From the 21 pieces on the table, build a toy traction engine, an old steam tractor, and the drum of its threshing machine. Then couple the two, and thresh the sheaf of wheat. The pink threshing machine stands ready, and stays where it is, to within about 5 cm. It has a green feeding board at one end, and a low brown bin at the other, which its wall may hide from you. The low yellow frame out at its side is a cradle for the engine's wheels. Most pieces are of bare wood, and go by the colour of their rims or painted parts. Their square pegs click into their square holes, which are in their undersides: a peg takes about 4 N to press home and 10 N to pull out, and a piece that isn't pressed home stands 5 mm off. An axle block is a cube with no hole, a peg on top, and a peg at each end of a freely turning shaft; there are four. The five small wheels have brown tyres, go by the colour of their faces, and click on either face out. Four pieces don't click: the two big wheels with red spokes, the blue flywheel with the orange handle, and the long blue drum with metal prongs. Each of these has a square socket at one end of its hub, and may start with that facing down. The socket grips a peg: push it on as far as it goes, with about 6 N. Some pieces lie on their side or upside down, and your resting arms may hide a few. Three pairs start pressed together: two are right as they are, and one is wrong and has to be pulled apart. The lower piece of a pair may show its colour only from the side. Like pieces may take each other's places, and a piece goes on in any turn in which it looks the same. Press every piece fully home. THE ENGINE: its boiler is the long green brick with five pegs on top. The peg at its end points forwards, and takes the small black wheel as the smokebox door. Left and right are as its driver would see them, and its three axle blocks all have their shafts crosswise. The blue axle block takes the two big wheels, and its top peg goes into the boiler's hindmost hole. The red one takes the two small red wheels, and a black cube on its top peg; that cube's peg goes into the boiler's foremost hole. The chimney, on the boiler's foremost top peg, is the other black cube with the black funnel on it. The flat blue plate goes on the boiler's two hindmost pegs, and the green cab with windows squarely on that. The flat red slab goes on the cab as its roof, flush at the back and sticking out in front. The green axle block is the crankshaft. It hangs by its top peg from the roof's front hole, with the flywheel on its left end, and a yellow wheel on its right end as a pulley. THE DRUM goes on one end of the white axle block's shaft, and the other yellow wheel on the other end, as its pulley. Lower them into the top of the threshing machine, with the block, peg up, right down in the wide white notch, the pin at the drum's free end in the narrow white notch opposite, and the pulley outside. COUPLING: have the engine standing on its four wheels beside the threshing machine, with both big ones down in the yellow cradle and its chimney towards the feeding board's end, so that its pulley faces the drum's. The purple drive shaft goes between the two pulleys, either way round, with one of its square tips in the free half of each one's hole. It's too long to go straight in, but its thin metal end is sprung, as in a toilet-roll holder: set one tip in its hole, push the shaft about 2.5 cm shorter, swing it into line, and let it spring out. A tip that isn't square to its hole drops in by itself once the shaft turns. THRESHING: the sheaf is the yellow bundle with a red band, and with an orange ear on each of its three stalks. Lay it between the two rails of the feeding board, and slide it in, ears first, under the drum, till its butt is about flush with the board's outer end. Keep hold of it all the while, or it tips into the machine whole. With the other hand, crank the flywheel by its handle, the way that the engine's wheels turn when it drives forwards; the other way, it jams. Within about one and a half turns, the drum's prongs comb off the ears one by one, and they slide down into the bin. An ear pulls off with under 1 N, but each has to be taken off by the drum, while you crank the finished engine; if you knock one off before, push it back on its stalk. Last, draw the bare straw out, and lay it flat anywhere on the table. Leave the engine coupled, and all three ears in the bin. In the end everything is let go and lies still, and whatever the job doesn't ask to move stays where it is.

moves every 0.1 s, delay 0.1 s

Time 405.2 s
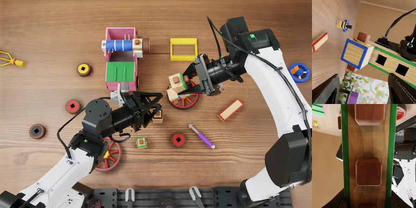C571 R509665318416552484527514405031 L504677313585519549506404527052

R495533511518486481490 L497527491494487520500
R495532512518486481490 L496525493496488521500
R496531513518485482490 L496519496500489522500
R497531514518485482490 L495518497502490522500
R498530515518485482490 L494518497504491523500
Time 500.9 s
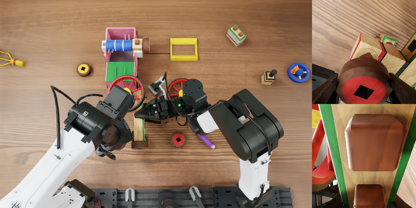C571 R480696306402504479503600504031 L470692287505600506587493548051

R500504502 L507488495503498498490
R500504501 L505489497503498498490
R500505500 L503490500503498499490
R501505500 L502490501503498499490
R501505500 L502490502503499499490
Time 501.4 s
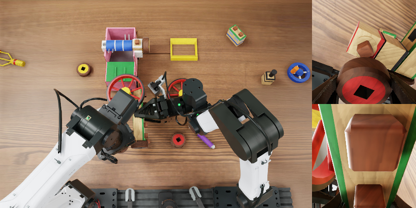C571 R480695307402503479502600506031 L472691285505600506587493549051

R500505500 L501490502503499499490
R500503500 L501490502503499499490
R501502500 L502490504504499498490
L502491505504500498490
L502492505503500499490
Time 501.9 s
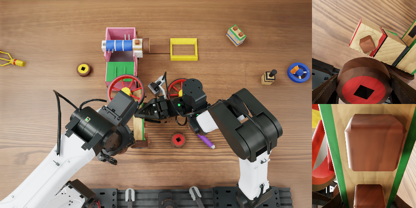C571 R480696307402504479503600505031 L472690284506600506587492549051

L502495503
L501498502
hold
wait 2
L499499497500506501490
L497497493501513501490
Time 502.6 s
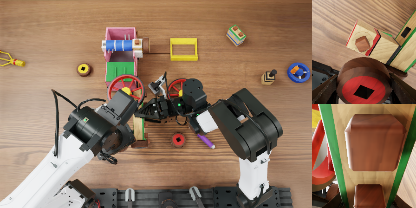C571 R480696307402504479503600505031 L472689285506599508587491549051

L496496491501518502490
L496496491502522502490
L496497492502522502490
L497497492502522502490
L497498493502518501490
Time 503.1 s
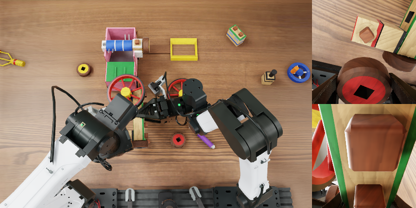C571 R480696307402504479503600505031 L471687282505600508595492531051

L497498493502518501490
L496498492501518502490
L496499492501517502490
L498500496501512501490
L499501498500508501490
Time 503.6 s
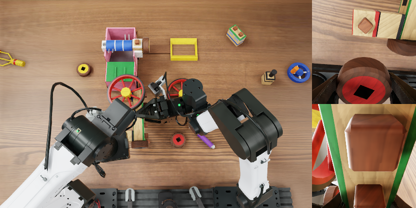C571 R480697307402504479503600505031 L470686279506599509599493513051

L499502498500505501490
L499502498500503501490
L499502498
L499502498
L499502498
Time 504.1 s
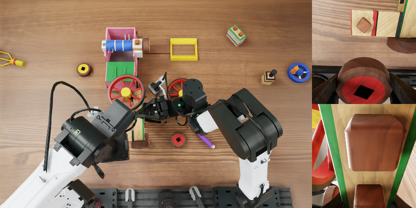C571 R480697307402504479503600505031 L470686279505599509599494509051

L499502498
L499502499
L499502499
L499502499
L499502499
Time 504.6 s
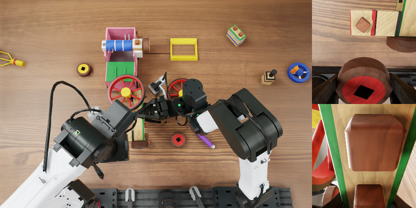C571 R480697307402504479503600505031 L470686279506599509600494507051

L499502499
L499505508
L498508517499501500490
L498510522
L498509523499503500490
L499506516499503500490
L500504514499503499490
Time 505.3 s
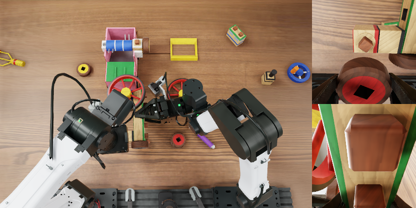C571 R480697307402504479503600505031 L468688285504600508600495506051

L501502514
L502501515500502498490
L503500514
L504498513
L504497510501500497490
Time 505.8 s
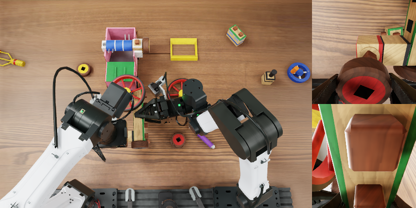C571 R480697307402504479503600505031 L467691288502600507600497503051

L505498509501500497490
L505498508502499497490
L505498507501499497490
L504499506501499497490
L504500506501499497490
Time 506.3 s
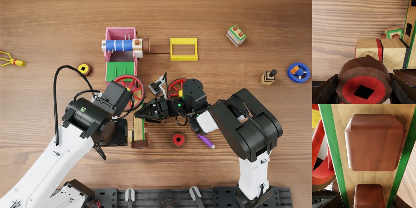C571 R480697307402504479503600505031 L467691289503600507600497502051

L504500505501499497490
L503501504
L502501503
L502502503
L502502503
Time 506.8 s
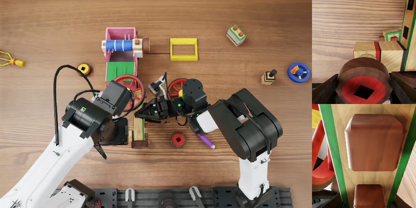C571 R480697307402504479503600505031 L468691290504600508600496501051

L502502502
L501503502
L501503502
L501502501
L502501500
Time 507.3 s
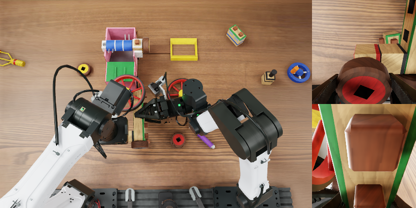C571 R480697307402504479503600505031 L468691291504600509600496502051

L502501500
hold
hold
hold
hold
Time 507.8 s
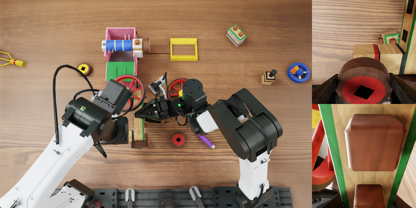C571 R480697307402504479503600505031 L468691291505600508600495502051

L501501500
L502501501
L501501500
L501501500
hold
L501501500
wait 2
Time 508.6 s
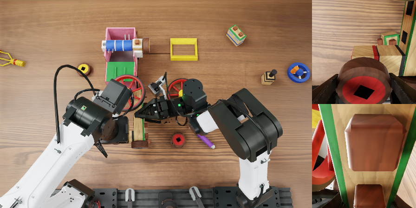C571 R480697307402504479503600505031 L469692291505600508600495502051

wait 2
L500501499
hold
L500501500
L500501500
hold
L499501500
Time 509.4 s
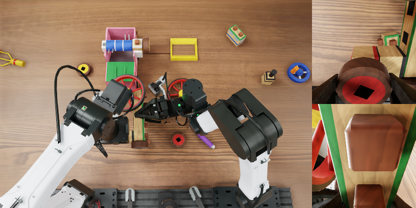C571 R480697307402504479503600505031 L468693291505600508600495502051

L500501500
L500502500
hold
L499502500
L499502499
L499502499
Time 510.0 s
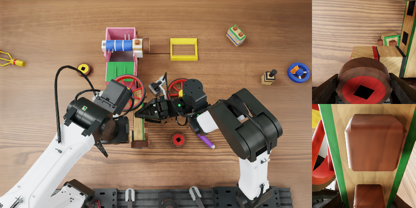C571 R480697307402504480503600505031 L469693291505600509600495502051

L499502499
L499502499
L499503499
L500503499
L500503499
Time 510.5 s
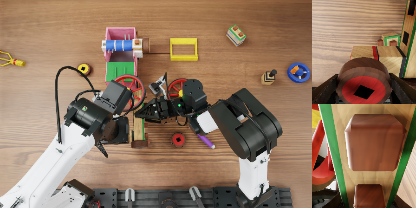C571 R480697307402504480503600505031 L469693291505599509600495502051

L500503500
R499498500 L499503500
R499498499 L499503499
R499498499 L499503499
R500498499 L499502499
R499498499 L499502499
R499498499 L499502499
R500498499 L499502499
R500498499 L500502499
R500498499 L500502499
L499502499
L499502499
L500502499
hold
R499492499501499501490 L499507498498500501490
R498486498501497502490 L498513497497500502490
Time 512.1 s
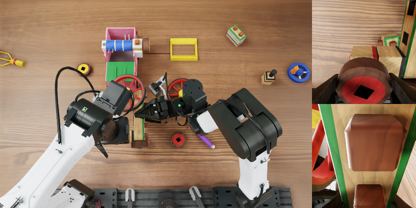C571 R480697307402505480504600505031 L469694291505599509600494502051

R498480498503496503490 L497515495494498503490
R497473497504495505490 L496516492491496504490
R497472497504495505490 L497513493495500502490
R498472498504495505490 L498511493498505501490
R498472498504495505490 L497511493496505501490
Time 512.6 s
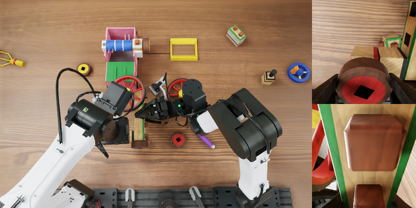C571 R480698307402506481505600503031 L468695291505599510600495504051

R498472497504495506490 L496511493493504501490
R498472498504495506490 L497511492493500503490
R498473497504495505490 L498511492494496505490
R498475496503494504490 L498512492494497504490
R498475496504494505490 L497512492493499502490
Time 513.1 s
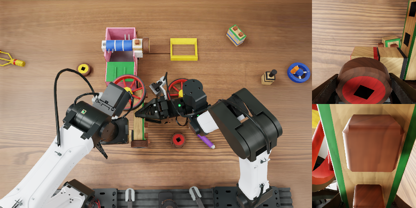C571 R480698308402505482505600503031 L468695292505599512600494503051

R498480497504496504490 L498510493494501502490
R498485498503497503490 L499508494494501501490
R499489499503497502490 L499508495495501501490
R499492499504498502490 L500507495495501501490
R499492499504498502490 L500507495495501501490
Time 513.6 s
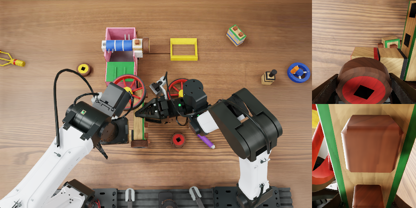C571 R480697308402505481504600501031 L468694292505599512600494504051

R499495500504499501490 L500506496496501501490
R499498500503499501490 L500504497497501500490
R500500500503500500490 L501503498497501500490
R500500501503500500490 L501504498497501500490
R499500500503500500490 L501504498497501501490
R499500500504500500490 L500504498497501501490
R499500500504500500490 L500504498497501501490
R499500501504500501490 L500504498497501501490
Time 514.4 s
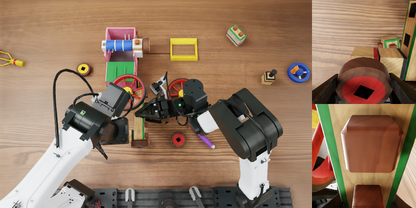C571 R480697308402505481504600501031 L468694292506599512600494504051

R499500501504500501490 L500504498497501501490
R499501501503500500490 L500504498497501501490
R499501500503500500490 L501504498497501501490
R499501500 L501504498497501501490
R500501500 L500504498497501501490
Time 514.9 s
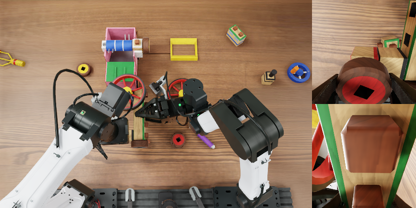C571 R480697308402505481504600504031 L468694292506599512600494504051

L500504499497501501490
L500504499497501501490
L500504498497501501490
L500504498497501501490
R499494499500499501490 L500509496496501501490
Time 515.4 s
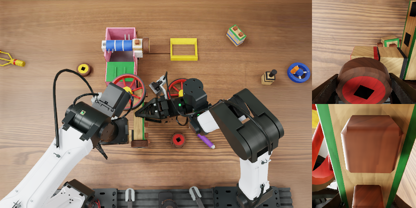C571 R480697308402505481504600505031 L468694292506599512600494504051

R498487498501497503490 L500515495496500501490
R497480497502495504490 L498518491493499503490
R497473495502494505490 L496522488489497504490
R496474495502494505490 L496521489491500503490
R497475495502494504490 L497520491495504502490
R497475495502494504490 L497519491493505502490
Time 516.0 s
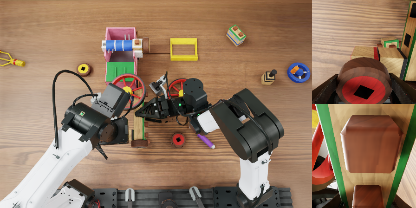C571 R480697308402505481504600505031 L468694292506599514600493505051

R496474495503494505490 L496520490490504502490
R496474495503494505490 L497519489490500504490
R496474495503494505490 L498519489491496506490
R496474495503494505490 L497519490491497505490
R496474495503494505490 L496519491490499504490
